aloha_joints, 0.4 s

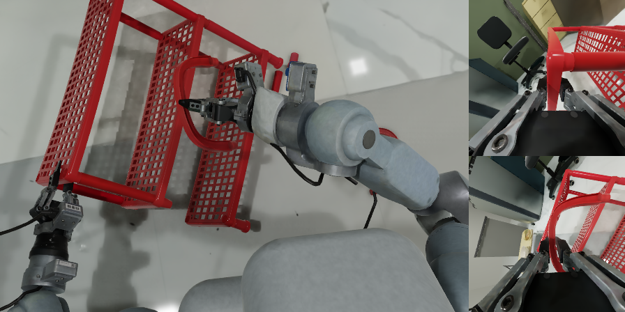R joints -30 71 -7 131 128 -25 75, 395 125 556, 42 75 -51, 22 -63 -75, 15. L joints 114 -76 -65 -120 6 -17 21, 350 387 391, 97 -12 -21, -23 -75 -62, 18. Camera 69 80 1432, 25 -3 -97, -11 -99 0
[1.998, -1.318, -1.143, -2.102, 0.111, -0.289, 0.375, 0.18, -0.526, 1.238, -0.120, 2.288, 2.233, -0.433, 1.307, 0.14]

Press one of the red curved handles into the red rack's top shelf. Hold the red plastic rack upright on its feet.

[2.179, -1.340, -1.155, -2.276, 0.401, -0.482, 0.186, 0.00, -0.340, 1.295, -0.154, 2.234, 2.434, -0.451, 1.132, 0.00]
